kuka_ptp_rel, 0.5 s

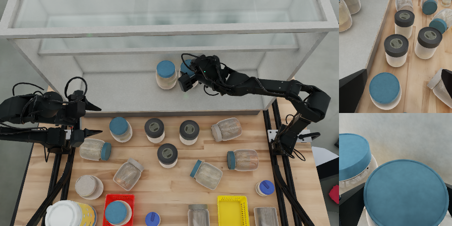R joints -29 94 63 -1 21 12, 285 -78 207, 70 53 -48, 60 -80 0, 75. L joints 6 35 50 -53 -3 -3, 28 250 266, 13 -78 -61, -99 -17 0, 79. Camera -300 -21 1051, 41 3 -91, 1 -100 -2

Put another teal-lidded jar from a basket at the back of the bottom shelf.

R: PTP_REL {A1 -0.20, A2 -0.28, A3 -0.02, A4 0.25, A5 -0.46, A6 -0.23}
R: GRIP(79.8)
L: PTP_REL {A1 0.62, A2 0.15, A3 -0.40, A4 0.48, A5 1.92, A6 1.39}
L: GRIP(79.8)
